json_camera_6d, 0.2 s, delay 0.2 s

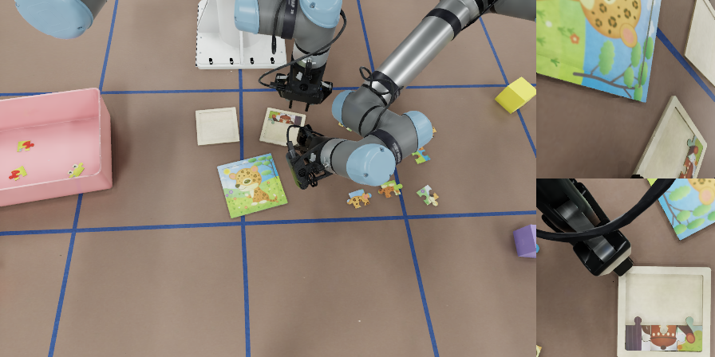R 81 -191 909, -5 41 91, -98 -19 3, 40. L 80 -84 918, -37 -20 91, -36 -87 -33, 0. Camera 815, 4 -41 -91
{"right": {"position": [0.081, -0.191, 0.909], "rotation": [-0.183, 0.893, -0.411, -0.982, -0.186, 0.034], "gripper": 0.040}, "left": {"position": [0.080, -0.084, 0.918], "rotation": [-0.858, 0.450, -0.249, -0.360, -0.871, -0.334], "gripper": 0.000}}

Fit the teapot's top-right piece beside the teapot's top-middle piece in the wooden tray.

{"right": {"position": [0.081, -0.195, 0.897], "rotation": [-0.184, 0.893, -0.411, -0.982, -0.186, 0.037], "gripper": 0.039}, "left": {"position": [0.081, -0.084, 0.918], "rotation": [-0.858, 0.449, -0.249, -0.359, -0.871, -0.334], "gripper": 0.000}}
